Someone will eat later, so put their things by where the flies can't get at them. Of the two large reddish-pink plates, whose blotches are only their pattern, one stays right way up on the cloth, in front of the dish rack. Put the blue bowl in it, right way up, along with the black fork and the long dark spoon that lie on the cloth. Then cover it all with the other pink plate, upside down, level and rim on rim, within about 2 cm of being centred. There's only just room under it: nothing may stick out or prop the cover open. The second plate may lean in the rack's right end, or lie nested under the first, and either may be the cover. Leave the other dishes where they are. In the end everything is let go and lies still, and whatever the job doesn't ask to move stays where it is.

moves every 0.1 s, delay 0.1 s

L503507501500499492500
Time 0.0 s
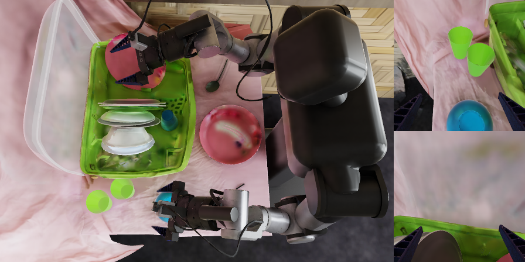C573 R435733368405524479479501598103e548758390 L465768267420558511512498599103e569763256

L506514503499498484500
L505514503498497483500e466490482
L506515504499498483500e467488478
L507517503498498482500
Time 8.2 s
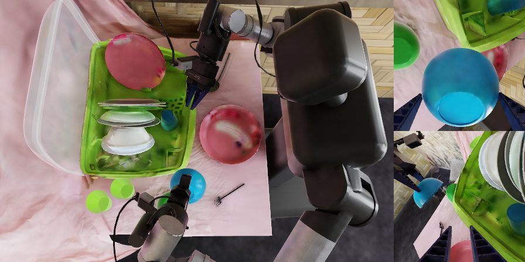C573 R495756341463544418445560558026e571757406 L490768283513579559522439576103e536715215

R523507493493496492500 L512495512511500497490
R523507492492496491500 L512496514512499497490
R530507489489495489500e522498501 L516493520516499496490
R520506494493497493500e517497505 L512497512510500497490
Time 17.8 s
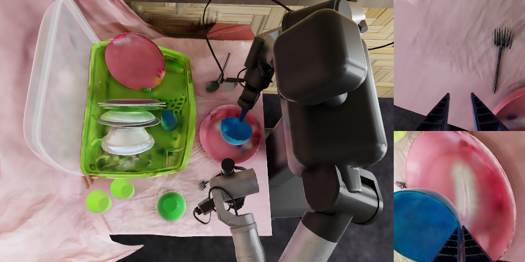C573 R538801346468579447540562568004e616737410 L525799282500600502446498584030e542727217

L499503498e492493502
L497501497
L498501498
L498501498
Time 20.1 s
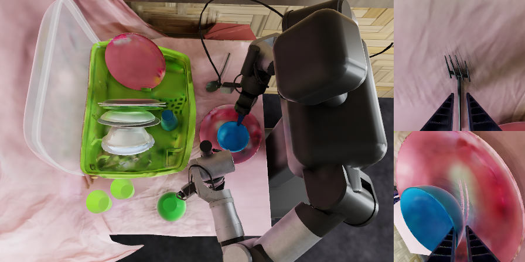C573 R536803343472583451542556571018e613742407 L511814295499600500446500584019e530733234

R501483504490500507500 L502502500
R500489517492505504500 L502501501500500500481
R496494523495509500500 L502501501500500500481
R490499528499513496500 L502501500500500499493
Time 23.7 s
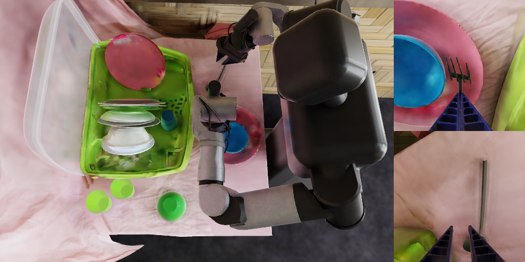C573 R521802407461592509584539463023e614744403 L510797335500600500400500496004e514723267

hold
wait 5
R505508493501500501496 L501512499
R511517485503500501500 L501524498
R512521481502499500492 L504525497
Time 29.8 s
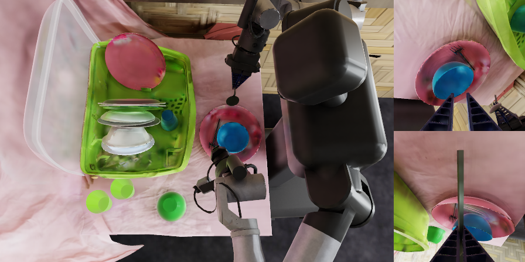C573 R532790372470581449595529490006e617736411 L520776309488586550445452569019e540704210

R505499483499486512494 L510493485507513510500
R505499483499486512494 L509493484507512510500
R506500484500486512494 L511494485506513509500
R506499484500487511494 L510494484506512509500
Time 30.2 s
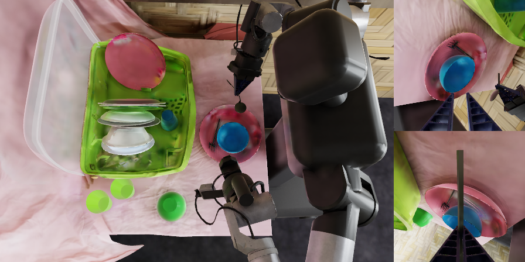C573 R534790366467575443588547511006e620735408 L524773303487578561469438572019e553694203

R505499484500487511494 L509494484506512509500
R505499483499486512494 L508495483506512509500
R505499483499486512494 L503498489503506505500
R505500484500487511494 L500501494
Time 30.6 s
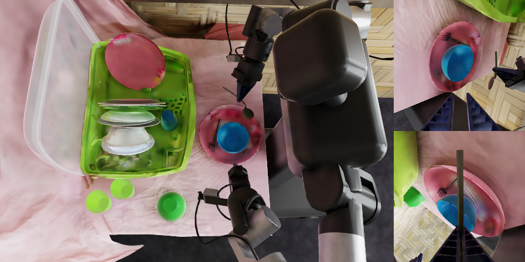C573 R536789359467569436573562529006e621735407 L528770298489571569488430570019e561687201

R504502485502487510494 L499501498
R503505486504487509494
R501508487506486508494
R500511487508486507494
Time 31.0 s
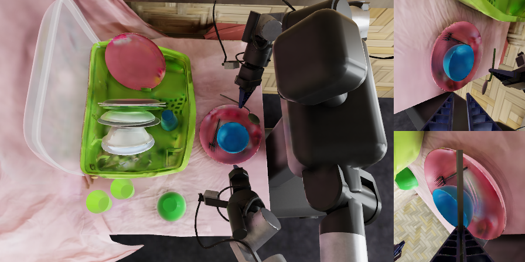C573 R536792354470569434557568546006e619737407 L528770298489571569488430570019e562686200

R499513488510488505494
R499512490510490503494
R499510492508492502494
R500505494504496501494e494507496
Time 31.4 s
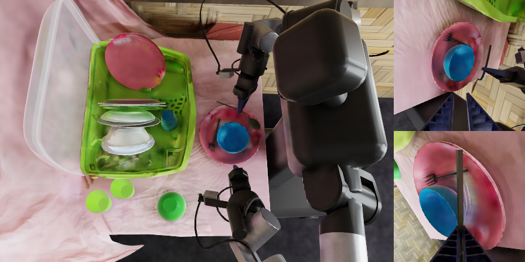C573 R536797351475577441546563563006e613741409 L527771298489571569488430570019e562686200

R501504495503496501494
R500505496504496501494
R499505495504496501494
R500505495504496501494
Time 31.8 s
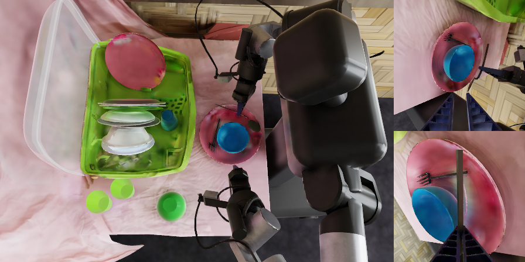C573 R535799350477580445542559569006e610744408 L527771298489571569488430570019e562686200

R500505496504496501494
R500505496504496501494
R500504496503497501494
R501501496
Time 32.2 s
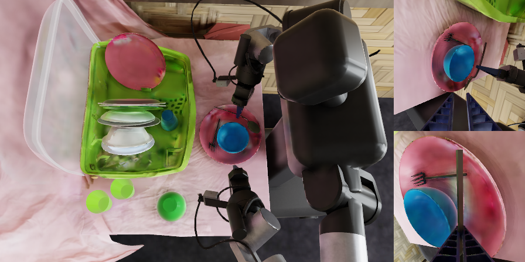C573 R535802350478583449538556574006e608745408 L527771298489571569488430570019e562686200

R501499497
hold
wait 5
R499507498
R498513496
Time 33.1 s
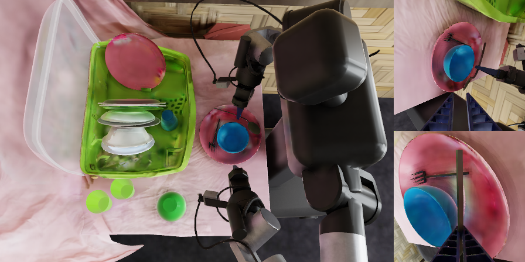C573 R535802349478583449537556574006e608746408 L527771298489571569488430570019e562686200

R499513496
R499511496
R499508498500500500514
R500505500
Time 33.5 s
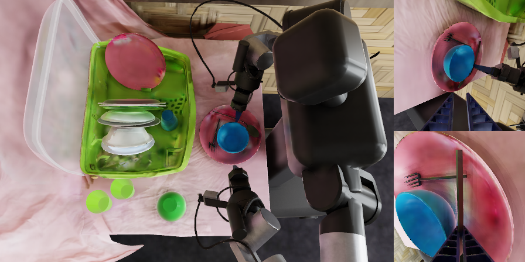C573 R535807347478583449537556574008e607747406 L527771298489571569488430570019e562686200

R500502501500500500505
hold
R502498503
R503495505
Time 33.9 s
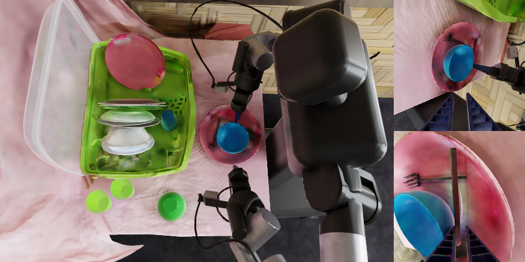C573 R535807347478583448537556574014e608747407 L527771298489571569488430570019e562686200

R497486513500502502500
R490480519500504504500
R481481523501505507500
R475484522502506508500
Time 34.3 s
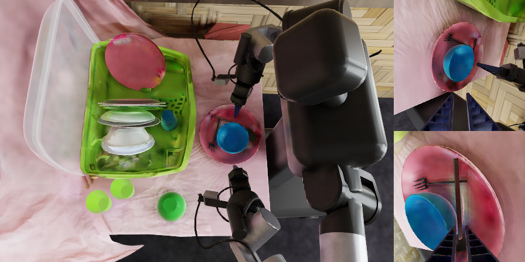C573 R531800353471581449537559572014e609744409 L527771298489571569488430570019e562686200

R474485522502506509500
R483490514501504506500
R483490515501504506506
R477486518500506508506
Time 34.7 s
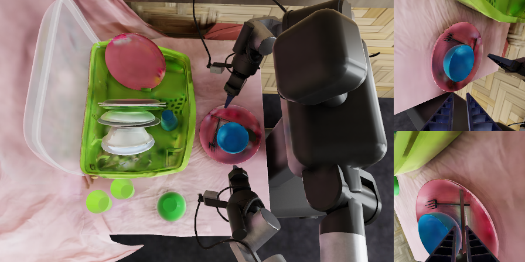C573 R522795360460578453536561571016e610743409 L527771298489571569488430570019e562686200

R474485522501507509500
R483490515501504506500
R482489514501504506500
R476486518502505508500
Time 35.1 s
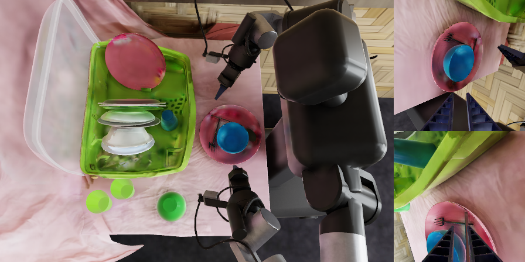C573 R514789367448574457534564569019e610743410 L527771298489571569488430570019e562686200

R473484521503506509500
R483491513502504506500
R483491513503503506500
R477487518505503508500
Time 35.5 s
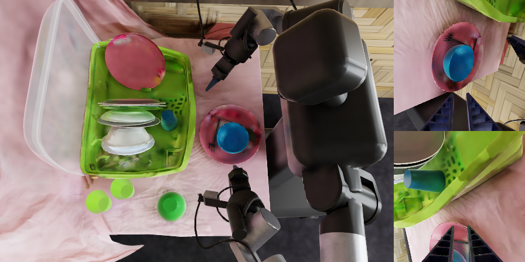C573 R505785373439570463532565569019e609744409 L527771298489571569488430570019e562686200

R474485519506504509500
R474486519507503509500e489509497
R472485519509502509500
R477488517508502508500
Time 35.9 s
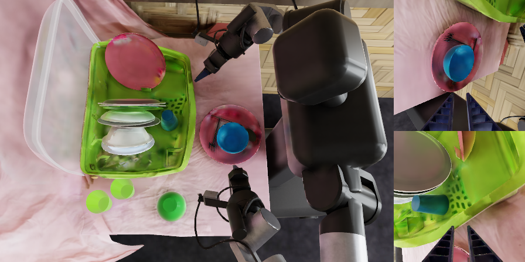C573 R494779381428564473527561575019e605747409 L527771298489571569488430570019e562686200

R477488516509502508500
R474487520512503508500
R479489513509502506500
R480489513510502506500
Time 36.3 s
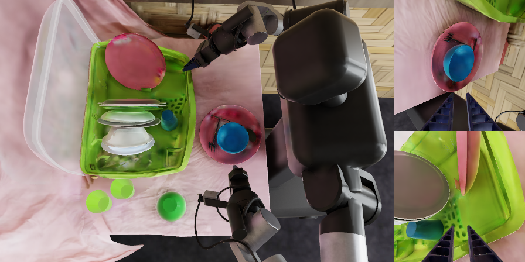C573 R484774388421559485523552582019e599750409 L527771298489571569488430570019e562686200

R476488517514503507500
R484492509509501505500
R487493507509502503500
R482491514514505503500
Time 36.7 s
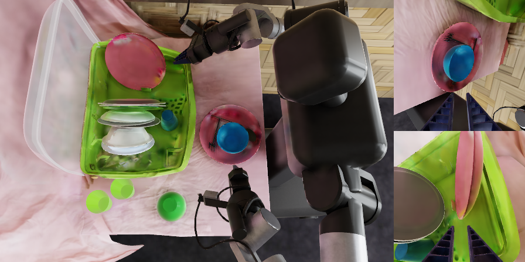C573 R477770394417555498524538589019e592753408 L527771298489571569488430570019e562686200

R481487510516506503500
R483489509517506502500
R484489507516506502500
R485491508516507501500
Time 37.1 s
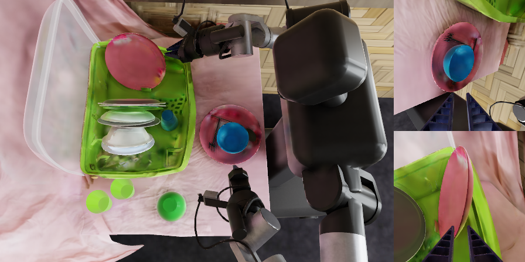C573 R470764400416549521532516593019e581757404 L527771298489571569488430570019e562686200

R487492506515506500500
R489494505513505500500
R491495504510504500500
R495499501505502500500
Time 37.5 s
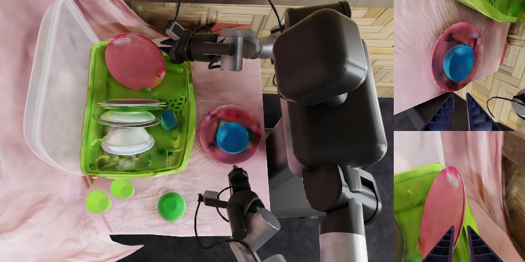C573 R465761403418543537540498592019e573759401 L527771298489571569488430570019e562686200

R495499502504501500500e492498505
R495498504506502500500e490497506
R494497505507503500500
R495498504506502500500
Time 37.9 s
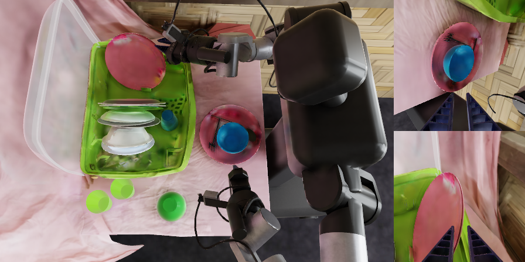C573 R463760405419540543543491590019e569759401 L527771298489571569488430570019e562686200

R495498504506502500500
R496498503506502500500
R497500501503501499500
hold
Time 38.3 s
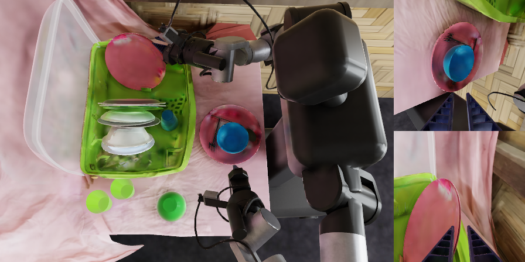C573 R462759406420536547545485588019e566759401 L527771298489571569488430570019e562686200

hold
hold
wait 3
R491501506497498498500
R482503511494495497500
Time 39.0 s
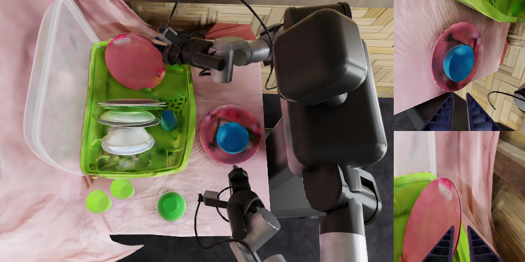C573 R460760406420540545543487589019e565759401 L527771298489571569488430570019e562686200

R481500515496497499500
R484502514499499499500
R486504509
R487505508
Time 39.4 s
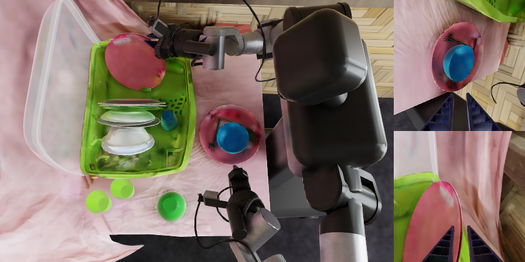C573 R453761411419543541540489591019e561757405 L527771298489571569488430570019e562686200

R487506507
R487506508
R492503505
R498500502
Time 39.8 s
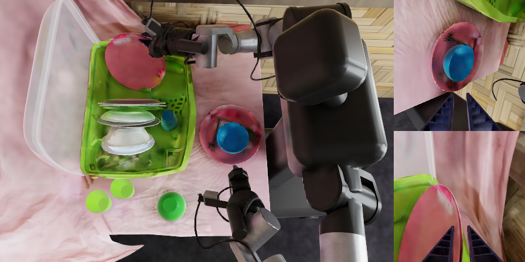C573 R449764413419543541540489591019e559756405 L527771298489571569488430570019e562686200

R500499501500500500480
R500499501500500500480
R500498501500500501492
R500499503500501501495
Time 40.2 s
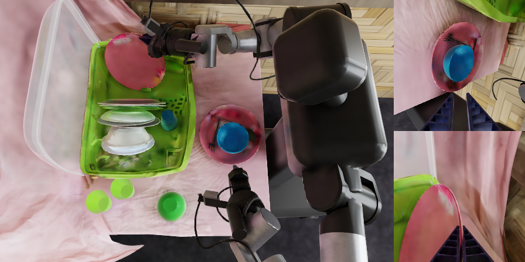C573 R449764412419543540540490591005e559756405 L527771298489571569488430570019e562686200

R500499503500501500495
R500499502501500500495
R502490504
R503481506500498500495
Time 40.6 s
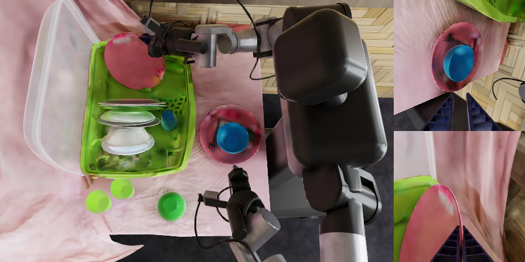C573 R449763413419543540539489591005e558756406 L527771298489571569488430570019e562686200

R503474506
R502472505500498501495
R500483500
R499493497
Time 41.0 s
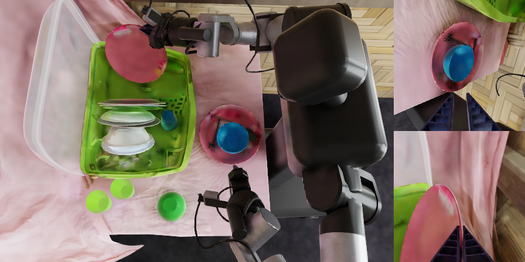C573 R451754416418543539538489592005e557754409 L527771298489571569488430570019e562686200

R499499496
R499499496
R499499495
R498499495
R499500497
R499500497
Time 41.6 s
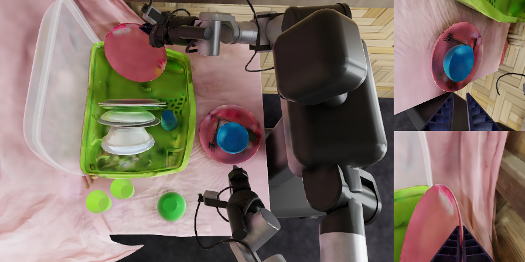C573 R450754415418543538537489592005e557754410 L527771298489571569488430570019e562686200

hold
hold
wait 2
R511495503493499503495
R523491506486498505495
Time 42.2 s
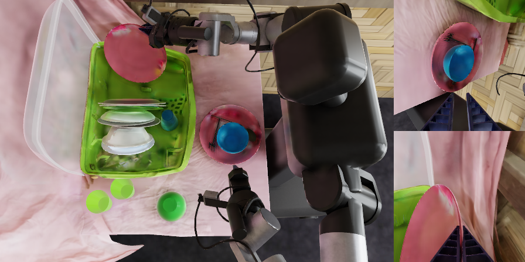C573 R452753414417543534536494593005e560754410 L527771298489571569488430570019e562686200

R529488512485499506495 L498499506502500502500
R528488512486499506495 L495499511505500504500
R529490511489497505495 L494498520508500506500
R531492511491495505495 L490498525510499508500
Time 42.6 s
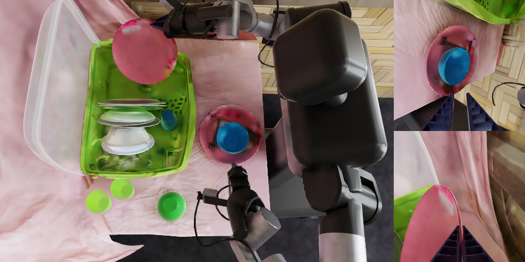C573 R463749417412542521531517594005e576753413 L525770302484566573493425566019e561690200

R532495510496493505495 L491498528511500509500
R533497509500491504495 L491499527511499508500
R535500506504489503495 L491499526510499508500
R535501506507488503495 L491500527510499508500
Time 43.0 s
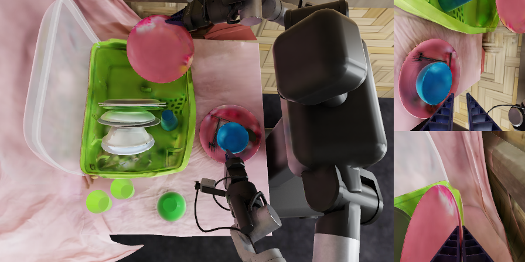C573 R476747418407536506514520597005e598745415 L521769313476551582503416553019e558702201

R533502500506487502495 L490499528511499509500
R531502497505487501495 L490500527511498509500
R526502490503487500495e532462504 L490501526510498509500
R523502484501487499495e522468503 L490501526510498509500
